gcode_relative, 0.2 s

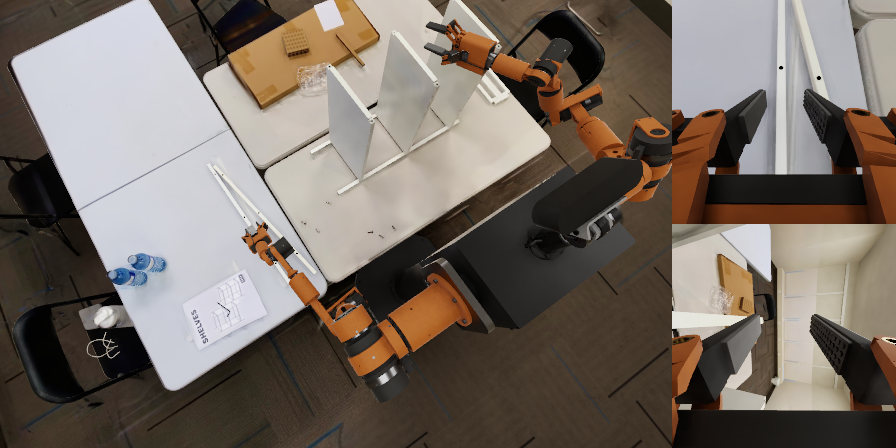R 602 -258 607, 93 26 -26, 27 0 96, 54. L 572 498 55, 64 4 -77, 6 -100 0, 43. Camera 106 378 1400, 21 -13 -97, -54 -84 0

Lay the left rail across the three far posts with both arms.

T1 G91 G1 X0.0 Y0.0 Z0.0 A0.0 B0.0 C0.0 S55.9
T2 G91 G1 X7.3 Y5.7 Z-10.5 A0.0 B0.0 C0.0 S43.2
